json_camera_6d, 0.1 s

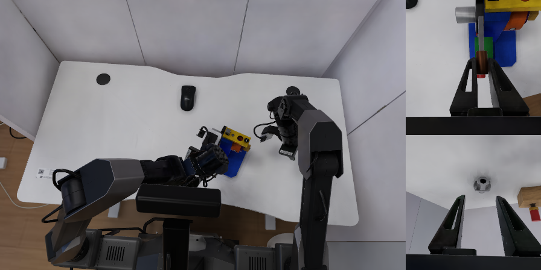R 321 62 914, 40 55 73, 50 -80 33, 38. L 21 58 818, 29 -25 92, 89 42 -16, 14. Camera 947, 1 -38 -93
{"right": {"position": [0.321, 0.062, 0.914], "rotation": [-0.769, -0.232, 0.595, 0.497, -0.803, 0.330], "gripper": 0.038}, "left": {"position": [0.021, 0.058, 0.818], "rotation": [0.351, -0.869, -0.348, 0.891, 0.424, -0.161], "gripper": 0.014}}

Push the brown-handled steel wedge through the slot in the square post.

{"right": {"position": [0.339, 0.072, 0.929], "rotation": [-0.726, -0.189, 0.661, 0.505, -0.798, 0.327], "gripper": 0.037}, "left": {"position": [0.041, 0.058, 0.815], "rotation": [0.346, -0.872, -0.348, 0.894, 0.418, -0.158], "gripper": 0.000}}
